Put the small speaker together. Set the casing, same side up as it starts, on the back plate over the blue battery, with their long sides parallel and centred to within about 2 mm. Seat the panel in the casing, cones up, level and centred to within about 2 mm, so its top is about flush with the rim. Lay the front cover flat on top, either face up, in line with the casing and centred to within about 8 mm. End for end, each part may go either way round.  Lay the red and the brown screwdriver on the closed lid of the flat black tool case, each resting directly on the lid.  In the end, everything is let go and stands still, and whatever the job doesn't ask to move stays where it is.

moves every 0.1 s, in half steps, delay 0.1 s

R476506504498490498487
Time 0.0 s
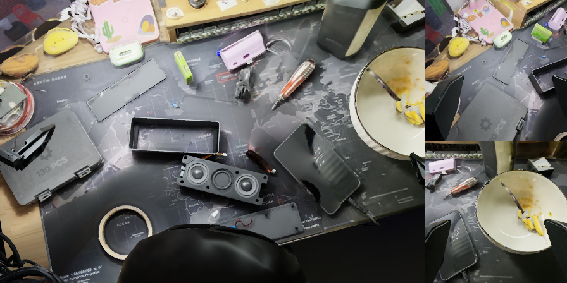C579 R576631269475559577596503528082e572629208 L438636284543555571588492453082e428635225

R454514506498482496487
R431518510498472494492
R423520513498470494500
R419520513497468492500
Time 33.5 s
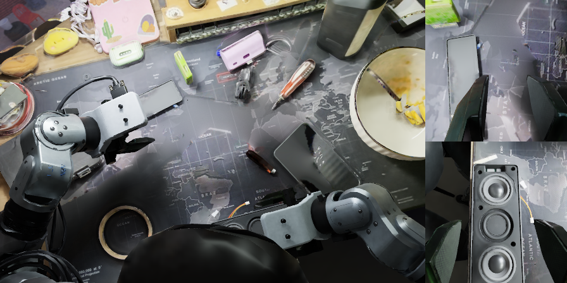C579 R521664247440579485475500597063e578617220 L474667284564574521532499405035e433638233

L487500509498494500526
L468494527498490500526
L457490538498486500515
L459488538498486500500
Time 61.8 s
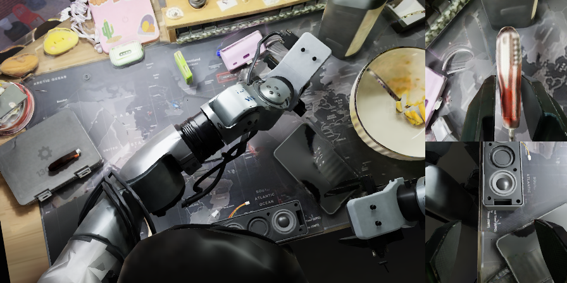C579 R547657251440578485475500597063e581604215 L538669310550569552573499431021e479629262

L475498494
L451498486
L434498477
L431496472
L435490469
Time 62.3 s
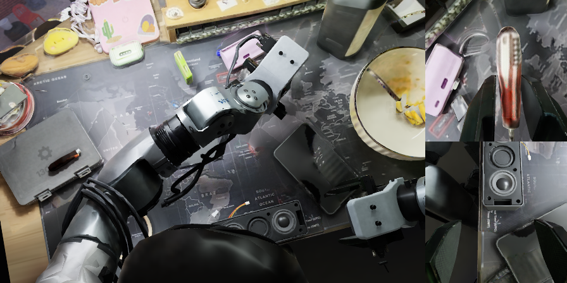C579 R547657251440578485475500597063e581604215 L529669308549569553573499432021e470633261

L429492472
L432492474
L428494474
L428496474
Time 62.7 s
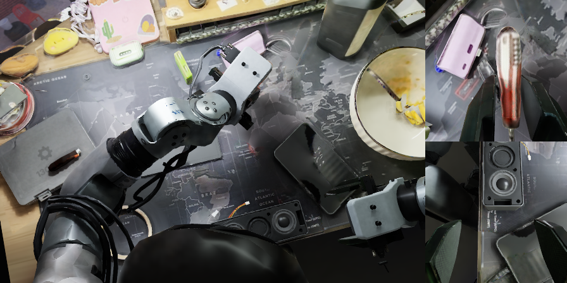C579 R547657251440578485475500597063e581604215 L516668304550569552573499432021e457636258

L428494474
L428494474
L426494474e440502457
L428494476500504496490e442498453
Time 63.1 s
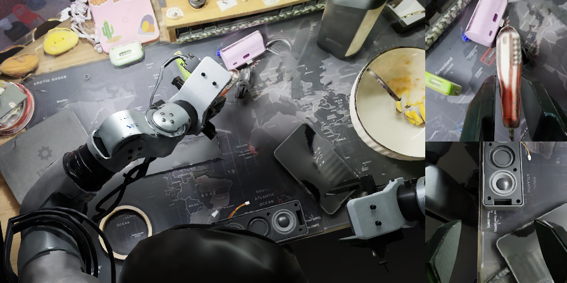C579 R547657251440578485475500597063e581604215 L502668300550569552573499432021e445636252

L424494478
L414494485
L420494483
L420494485
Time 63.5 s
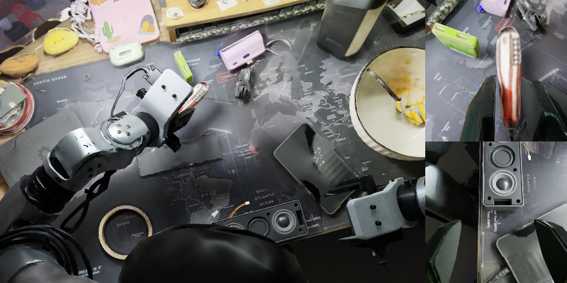C579 R547657251440578485475500597063e581604215 L489668295552570550571497430021e434634244

L421492487
L423492486
L419492487
L419490487
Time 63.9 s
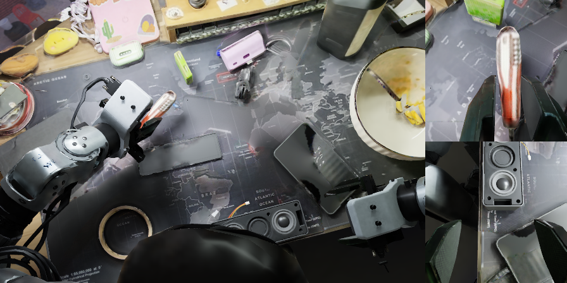C579 R547657251440578485475500597063e581604215 L475668291552570549572496430021e425627235

L417488489506500501490
L413488491508498501490
L413490489506500501490e488476451
L411490491506500503490e492482454
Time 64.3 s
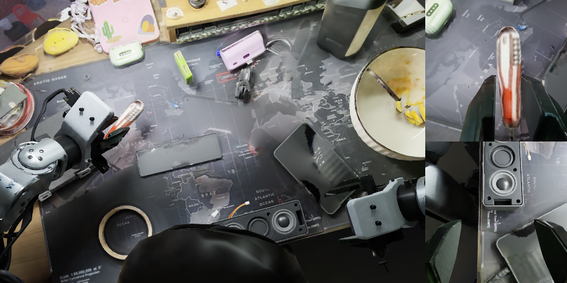C579 R547657251440578485475500597063e581604215 L462668287553569549572494430021e420620226

L409492490504500504490
L406494486504498506490
L406494484504498506490
L408496484502500506490
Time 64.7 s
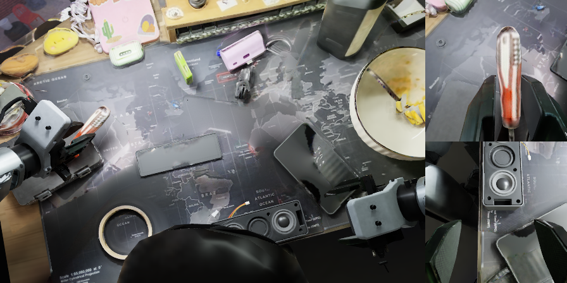C579 R547657251440578485475500597063e581604215 L448667284554567551572495431021e419618219

L406498482
L412508479
L418518477
L444532481
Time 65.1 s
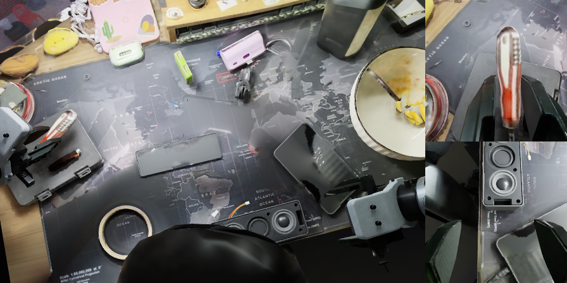C579 R547657251440578485475500597063e581604215 L435667282554566552572497430021e420617216

L467544485497500506490
L483546483494500504490
L485542483494500504490
L487528483494500504490
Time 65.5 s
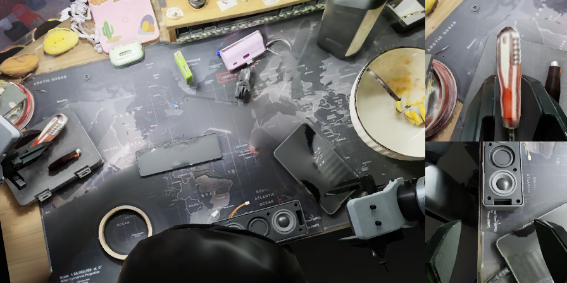C579 R547657251440578485475500597063e581604215 L431672282554565553572498430021e421621217

L487518483494498504490
L487510485494498504514
L487508487494498504512
L489508487494500504508
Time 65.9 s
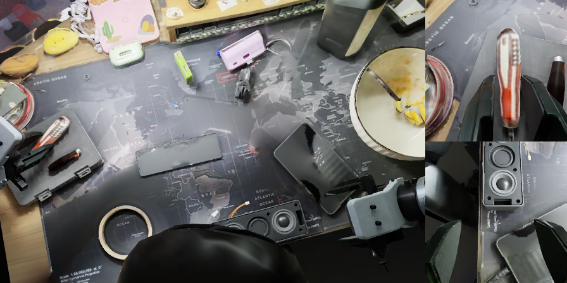C579 R547657251440578485475500597063e581604215 L431674282554565553572498430027e421622217

L489508485494500504500
L489506489496500504500
L492502495
L496482500
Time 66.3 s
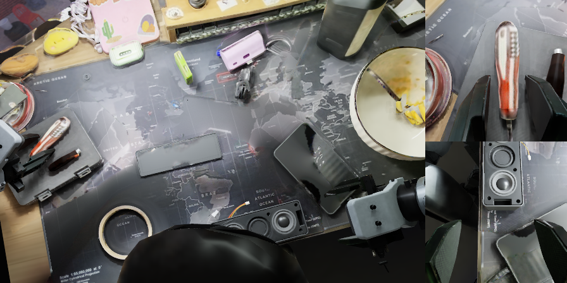C579 R547657251440578485475500597063e581604215 L430675280553567552572498430031e421622217

L498464498
L502446500
L505434508
L505432510e495476488
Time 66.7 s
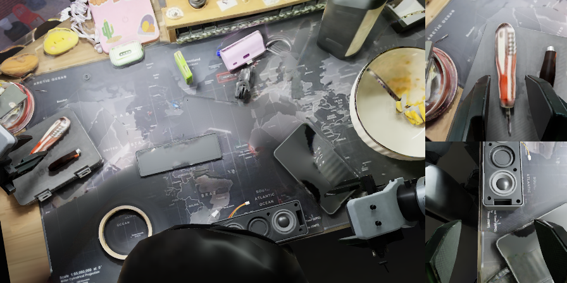C579 R547657251440578485475500597063e581604215 L428669279551570550571498430031e420618216

L505434510e497480488
L505454508
L502476504
L502490504
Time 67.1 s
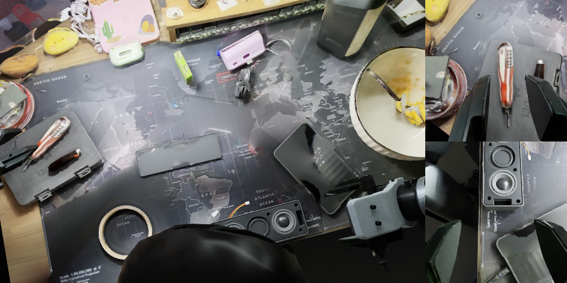C579 R547657251440578485475500597063e581604215 L428661280551569551571499430031e419614214

L502496502
hold
hold
R477502512
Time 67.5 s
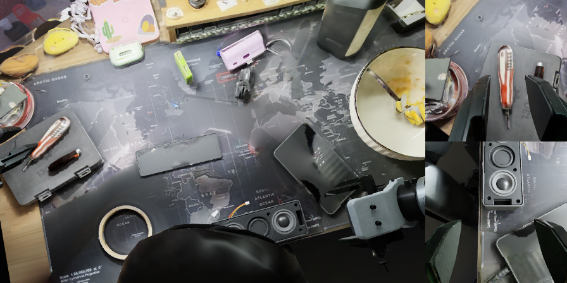C579 R547657251440578485475500597063e581604215 L429660280552568552571499430031e419614214

R456504522
R438506527
R434508526
R432510528
